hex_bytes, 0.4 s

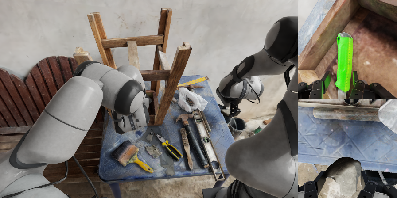R 465 845 678, -2 100 0, -18 0 98, 68. L -110 877 769, -8 79 60, 65 50 -57, 47. Camera 922, -1 73 68, 100 1 0

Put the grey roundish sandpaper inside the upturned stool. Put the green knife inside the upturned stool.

9937857D17DC8358ABAE784C82162A7987FC801786
